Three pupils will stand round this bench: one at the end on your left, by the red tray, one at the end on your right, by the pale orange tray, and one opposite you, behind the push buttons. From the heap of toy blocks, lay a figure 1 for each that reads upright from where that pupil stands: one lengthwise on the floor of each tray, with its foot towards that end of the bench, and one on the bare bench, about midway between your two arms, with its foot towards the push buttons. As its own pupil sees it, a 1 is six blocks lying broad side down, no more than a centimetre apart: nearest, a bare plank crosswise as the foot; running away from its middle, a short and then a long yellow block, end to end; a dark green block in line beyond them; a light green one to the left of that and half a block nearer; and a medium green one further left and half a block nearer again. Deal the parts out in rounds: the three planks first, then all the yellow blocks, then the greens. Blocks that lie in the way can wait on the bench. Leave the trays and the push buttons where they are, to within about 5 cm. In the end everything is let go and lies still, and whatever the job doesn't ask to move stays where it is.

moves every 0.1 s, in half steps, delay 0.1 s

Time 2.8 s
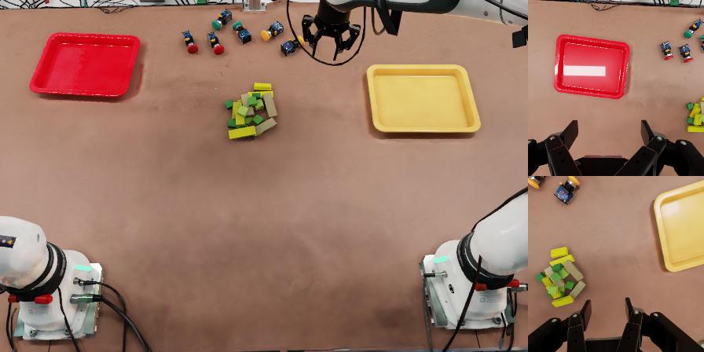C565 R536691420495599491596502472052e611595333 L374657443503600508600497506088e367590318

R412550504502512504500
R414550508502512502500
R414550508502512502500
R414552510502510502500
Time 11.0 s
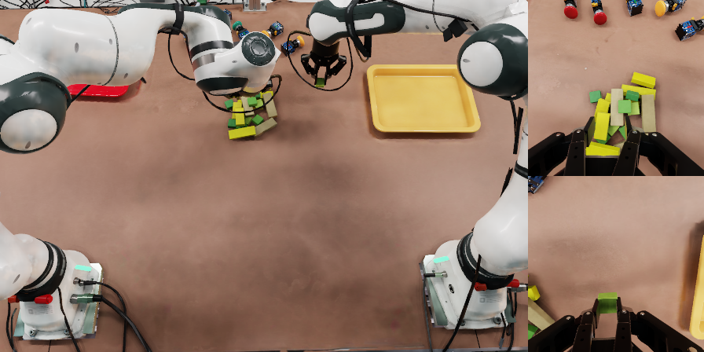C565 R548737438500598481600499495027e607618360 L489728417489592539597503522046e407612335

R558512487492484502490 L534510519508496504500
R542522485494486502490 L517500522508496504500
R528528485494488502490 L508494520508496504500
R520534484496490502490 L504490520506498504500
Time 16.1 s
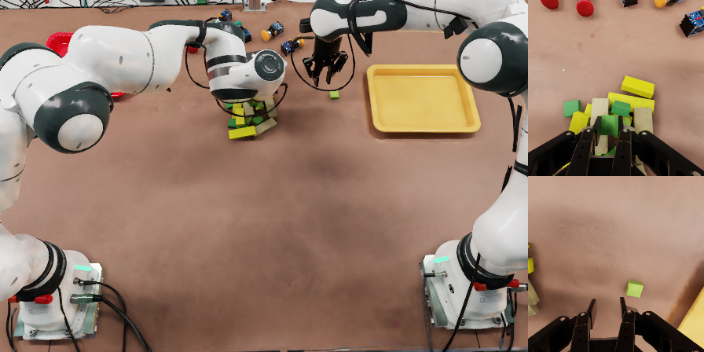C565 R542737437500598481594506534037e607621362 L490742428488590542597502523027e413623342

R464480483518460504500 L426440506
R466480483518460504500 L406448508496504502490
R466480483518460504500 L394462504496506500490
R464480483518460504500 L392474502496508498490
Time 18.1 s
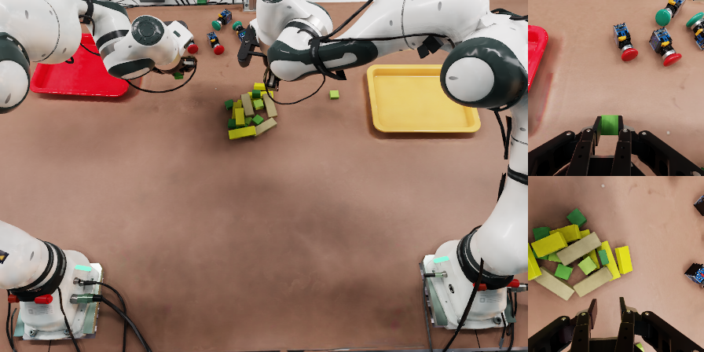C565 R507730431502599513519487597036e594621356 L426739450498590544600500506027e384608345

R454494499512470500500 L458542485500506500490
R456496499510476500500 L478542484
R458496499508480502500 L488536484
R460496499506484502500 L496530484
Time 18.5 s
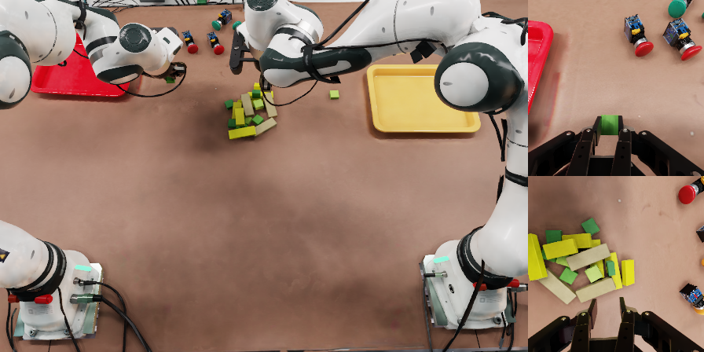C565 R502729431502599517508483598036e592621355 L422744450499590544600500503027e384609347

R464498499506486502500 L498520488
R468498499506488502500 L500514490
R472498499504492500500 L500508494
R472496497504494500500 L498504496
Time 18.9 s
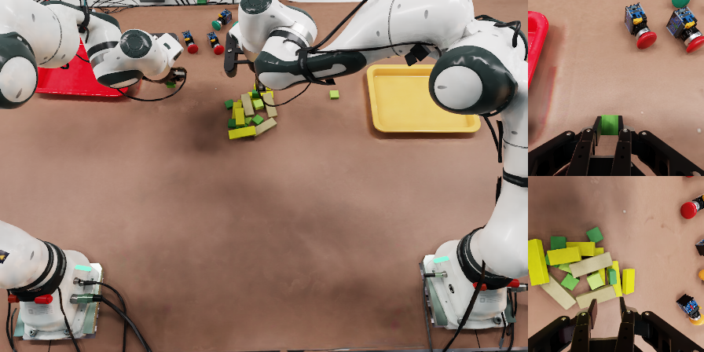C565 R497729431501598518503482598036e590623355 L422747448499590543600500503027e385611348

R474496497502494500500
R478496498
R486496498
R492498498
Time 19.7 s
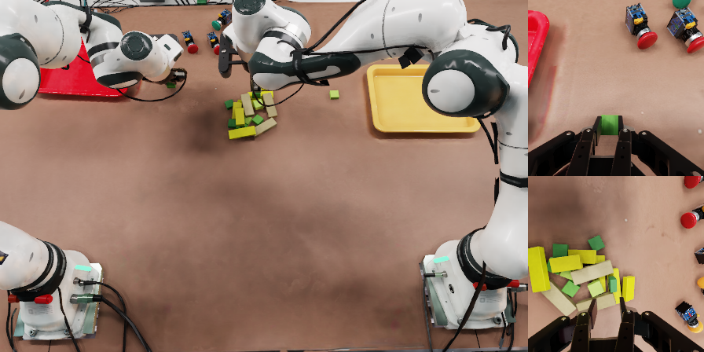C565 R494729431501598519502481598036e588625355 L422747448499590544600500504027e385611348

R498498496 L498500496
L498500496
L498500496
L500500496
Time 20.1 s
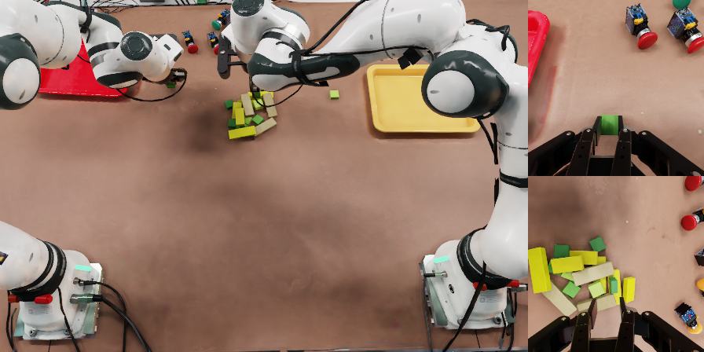C565 R494729430501598519501481598036e588625355 L422748448499590544600500504027e385611348

L500500496
L500500496
L500500496
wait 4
R504508504496502500500 L500502500
R506518506490502498500 L500508500
R504536518476502499500 L500514500
R493552528464502503500 L500520502
R481566530462504507500 L500522504
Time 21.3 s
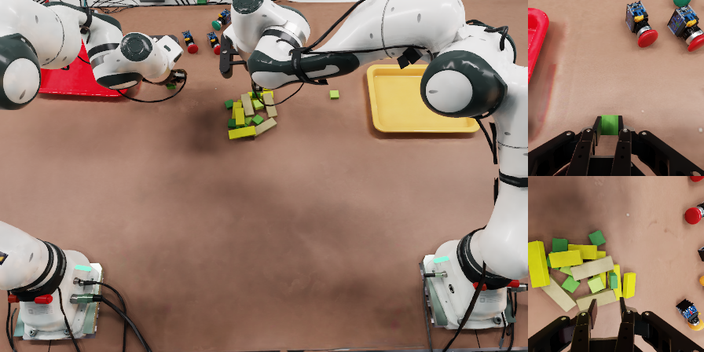C565 R497731432505599511501489599036e587631358 L422749447499590544600499504027e386611348

R473572527468504509500 L500520506
R470568517476504509500 L500516508
R466556509486502510500 L500510510
R462538505492502512500 L502506512
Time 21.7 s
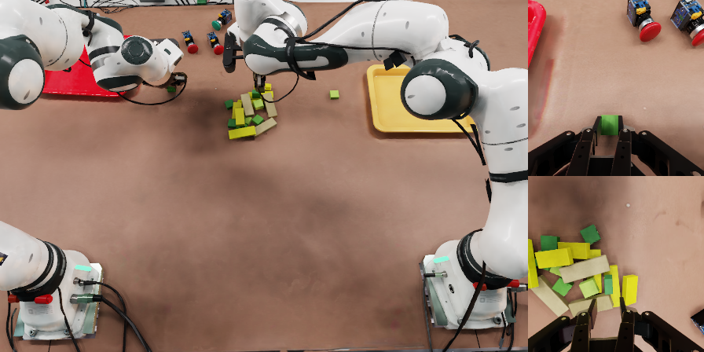C565 R497740436503600502502498600036e585640362 L421751447499590543600499504027e386612349

R462526503496500510500 L502504512
R466512499498500510500 L502504512
R470514499498500510500 L502504512
R476518499498500508500 L504504512
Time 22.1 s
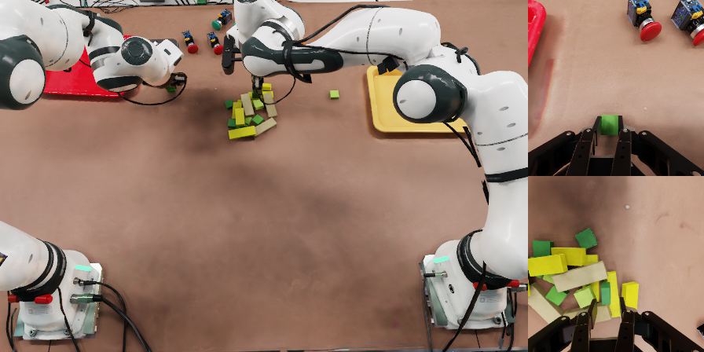C565 R495742436502600502502498600036e584645362 L421751447499590544600500504027e387612349

R478518500496500508500 L504504508
R480522498496500506500 L502502506500502500517
R482522496496500506500 L500502502500500500517
R482518494496500506500 L500502500498500500517
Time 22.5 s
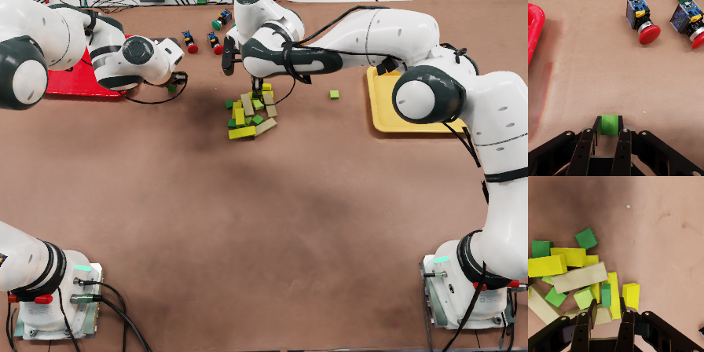C565 R495744436502600501502499600036e583645363 L422751448499590544600500504033e387613350

R482514496496500506500 L498500498498500500510
R480510498496500506500
R480508498496500506500 L500494500
R480508498496500506500 L500494500
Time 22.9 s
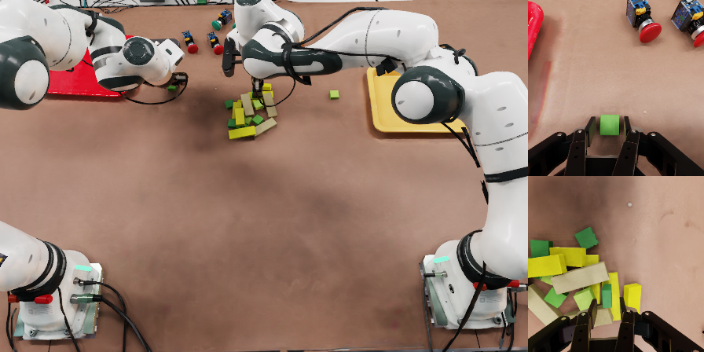C565 R495745436502600501502499600036e583646363 L422751449499590544600500504044e387613350

R480508496496500506500 L500494498
R484508496498500506500 L498496498
R488506498 L496496496
R494504502500500502464 L496496496
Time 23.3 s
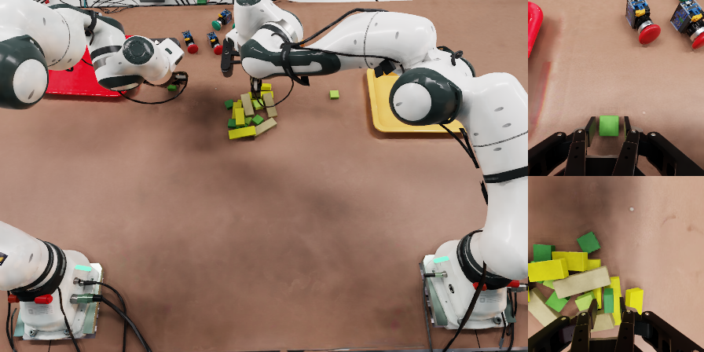C565 R493746435500600499502501600035e583647363 L422751449499590544600499504044e386613350

R496500504500500502464 L498496496
R500498504500500500465 L498496496
R502498502502500500482 L498496496
R502498500502500500486 L498496496
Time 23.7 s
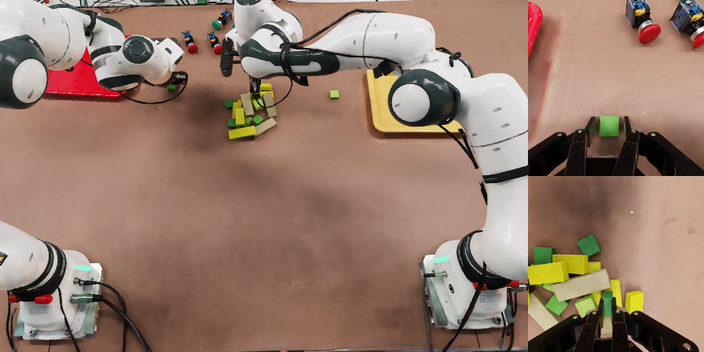C565 R493746436499600499502501600014e582648363 L422751449499590543600499504044e386613350

R502500500500500500486 L498496496
R504500498500500500486 L498496496
R504500498 L498496496
R502500498 L498496496
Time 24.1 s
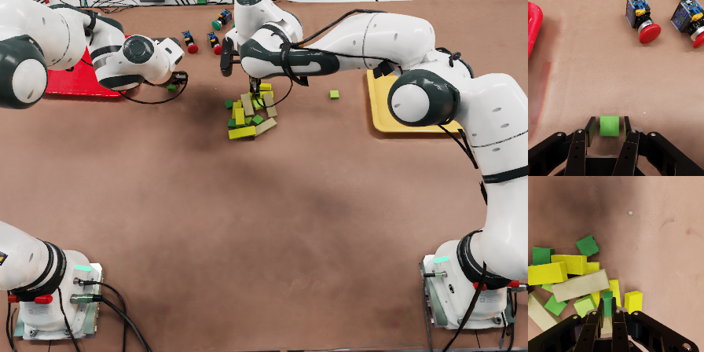C565 R493746436499600500502501600014e582648363 L422751449499590543600499504044e386613350

R502498496 L498498496
R502498496 L498500494
R502498496 L498500494
R502498498 L498502494
R504498498
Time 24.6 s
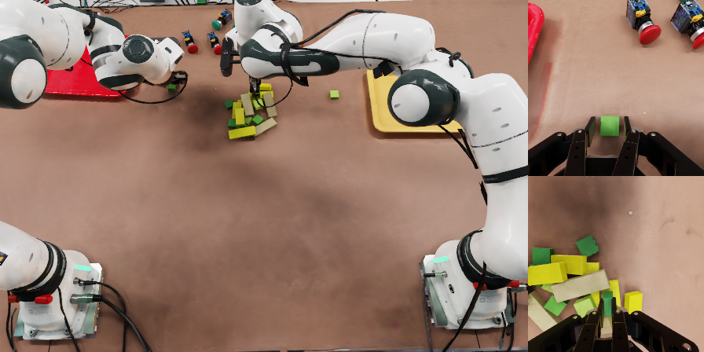C565 R493746436499600500502500600014e582648363 L422751448499590543600500504044e386613350

R504498498
R504498498
R504498498
R504498498
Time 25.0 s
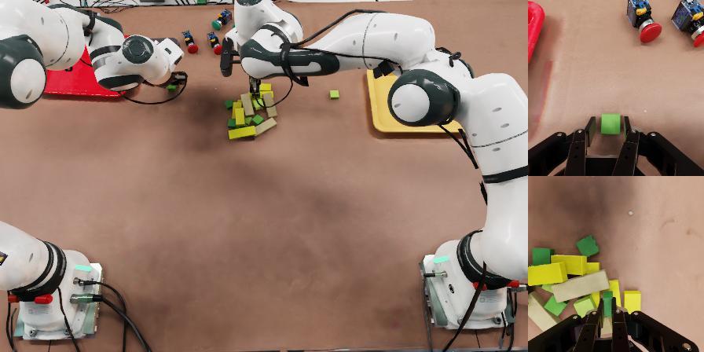C565 R493746436499600500502500600014e583648363 L422751448499590543600500504044e386613350

R504498498
R504498498
hold
hold
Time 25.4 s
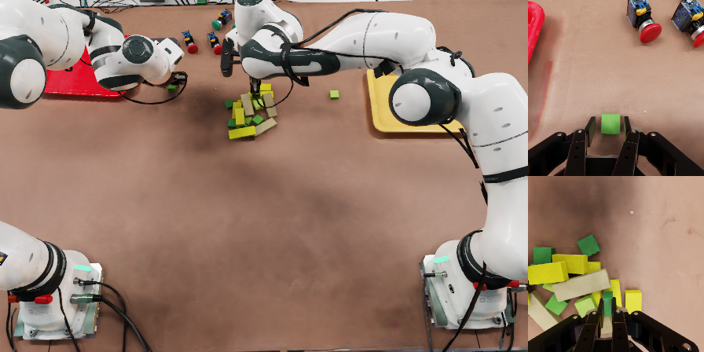C565 R493746436499600499502501600014e583647363 L422751448499590543600500504044e386613350

hold
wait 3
R502486498498500498490 L500490498
R506472494 L498480492498500500500
R514446496496502498490 L512456488
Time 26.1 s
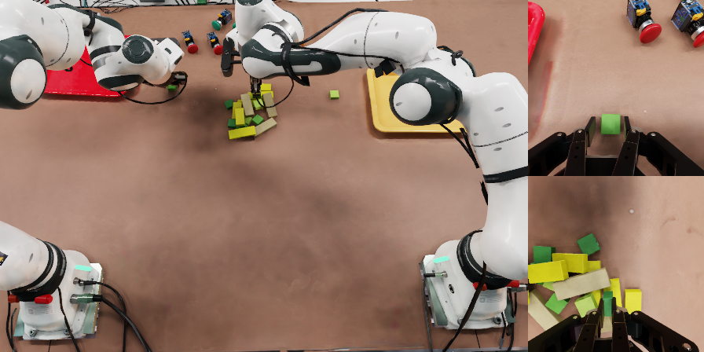C565 R493744436499600500502500600014e584645363 L422750448499590543600500504044e386611348

R526426499496504498490 L524436485496500500500
R544424507490514506490 L544432481494498500500
R558432513488524514490 L558436479494496500500
R572454516482532520490 L569452478492494500500
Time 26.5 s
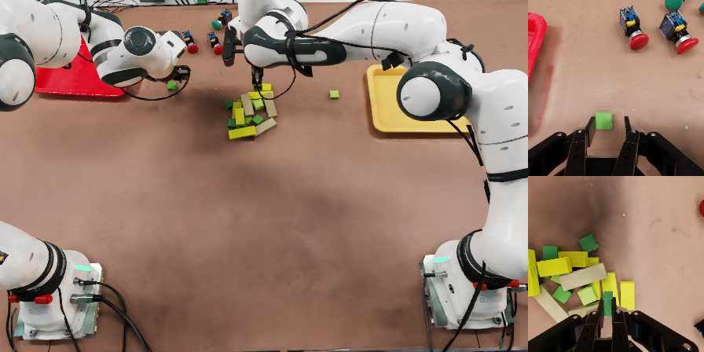C565 R497735438496600497507503600014e588640363 L428741447499591542600499505044e385608345

R576472520479538524490 L577466478492492498500
R574488516477540523490 L580480480490492498500
R568496512478540521490 L584486486490492498500
R562498509476540521490 L586490490490492500500
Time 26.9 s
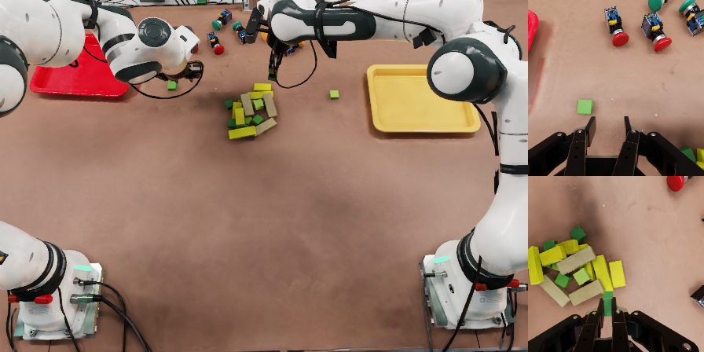C565 R510731443483598488524516596014e600633367 L439737441498592538600499509044e387606342

R558496509476540521490 L590492494490492500500
R556494513474540519490 L592494496490492500500
R558492515472540519490 L596500498490492498500
R556490517470540519490 L598504500488490498500
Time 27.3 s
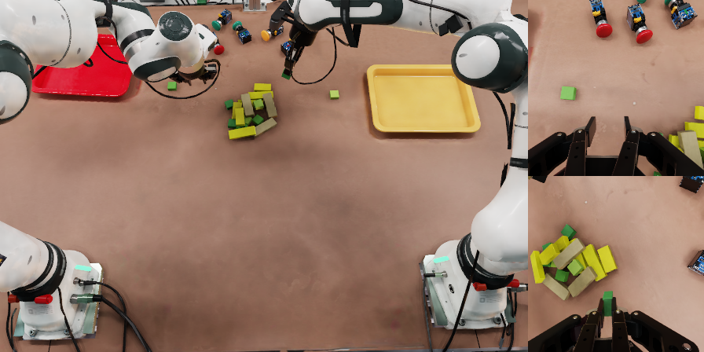C565 R521732445470593480540532586014e611631369 L450733436496594534599500512044e390606341

R556490519468540519490 L600510500488490498500
R554490519466538517490 L600510502488488498500
R554492517464536517490 L602510502490488498500
R550494519462534517490 L604510502490486496500
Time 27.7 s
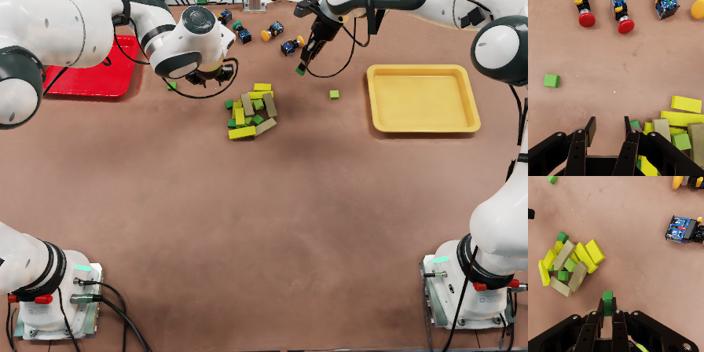C565 R533731449458587474552547571014e620631371 L463732433495596528599501514044e395609341

R548498521460534519490 L604510500490486496500
R547502527458532519490 L604510500490486496500
R547504533458532519490 L602508500490486498500
R545516539464526517490 L590510506492488498500
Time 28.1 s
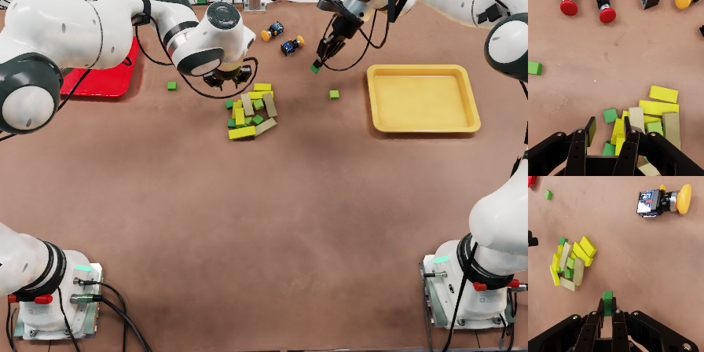C565 R545731451446577465559564549014e628635374 L477730428494597524598502517044e401613342

R541526539470522515490 L576512510494488496500
R523526533478514514490 L556514515496490496500
R503534526486510510490 L536516519498490496500
R490538520490506506490 L522516518498490496500
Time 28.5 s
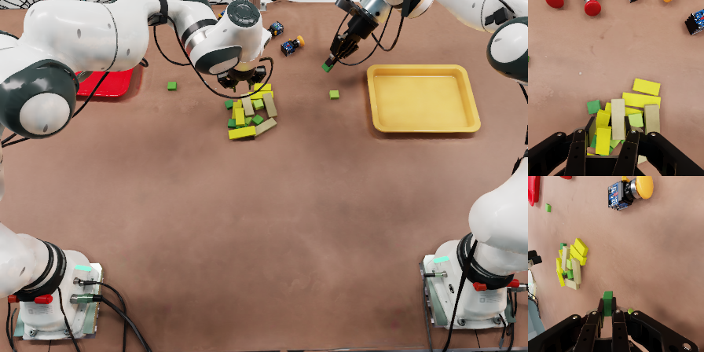C565 R552735454440571462559570539014e632641376 L483730428494597523598502518044e404616343

R482538514494502504490 L516516518498490498500
R482536514496502504490 L516514518498492498500
R484532516 L516514518498492498500
R488530518 L518512516498492496500
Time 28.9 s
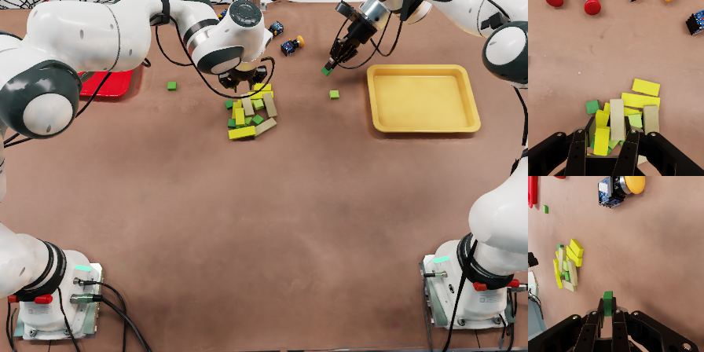C565 R551739453440570461559572537014e632644377 L483731428493597522598502520044e405617344

R488528520 L516506514498494496500
R490530520 L510498512
R490532520 L504494508
R490534522 L500492504
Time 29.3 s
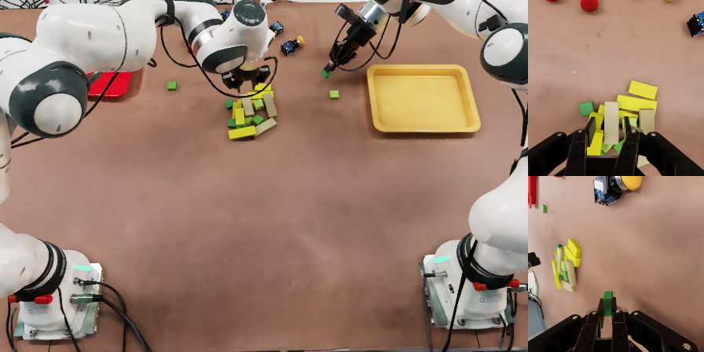C565 R551741453439569461559572536014e632646377 L486733430494598521597501523044e406620345

R488530522 L498494498
R488524522 L496496496
R490520522 L496498494
R490516522 L496498496
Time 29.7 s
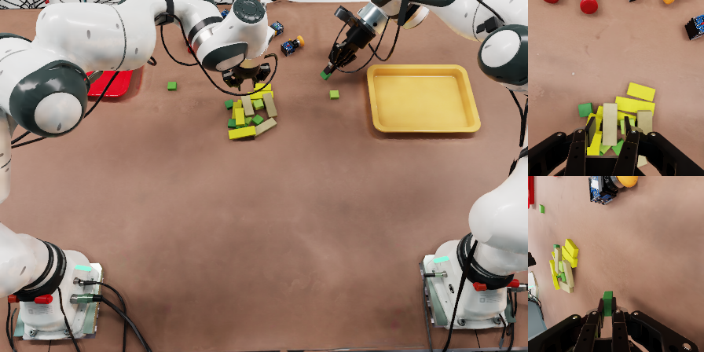C565 R551743453439569461559573536014e632647378 L486732430495598521597500523044e406620346

R492516522 L496498496
R492516520 L496498496
R492514520 L496498496
R498510520 L496498496
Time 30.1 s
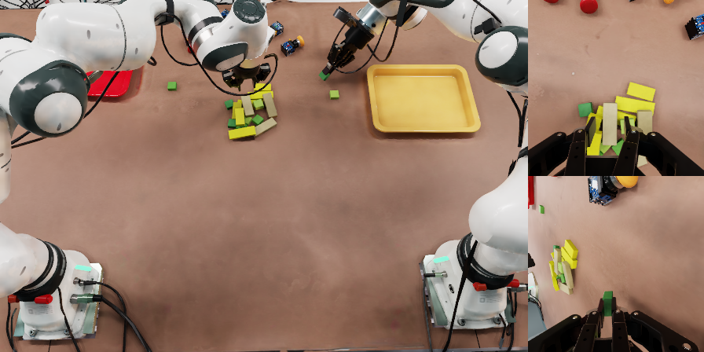C565 R549745453438568461558573536014e631650378 L486732430495598521597500523044e406620346

R504502518 L496498496
R508496514 L496498496
R508492506 L496498496
R506490498 L496498496
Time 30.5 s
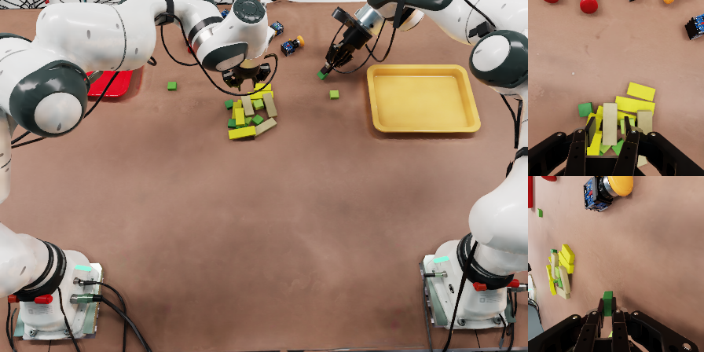C565 R549746456438569463559572537014e630652379 L486732430495598521597500523044e406620346

R502494492 L496498496
R500494490 L496496498
R500496492 L496496498
R500496494 L498496500
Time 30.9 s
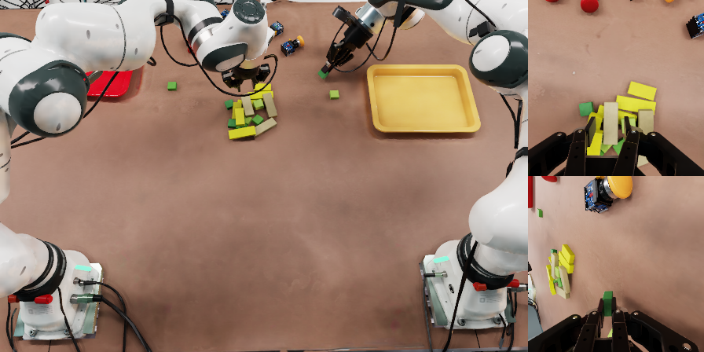C565 R550745456439569462558572537014e630652379 L485732430494598521597501523044e405620346

R500496494
R500496496
R500496496
R502496496
